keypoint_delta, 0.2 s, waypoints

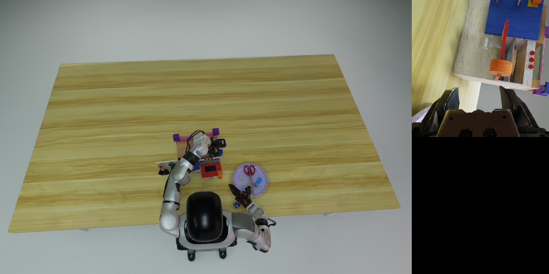R 120 1212 334, -63 16 76, -19 -98 4, 47. L 52 1057 467, 50 86 7, -15 1 99, 23. Camera 1299, -1 89 46, 100 1 0

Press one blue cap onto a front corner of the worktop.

R499500499502505500500496501 L498508500504500477496500523
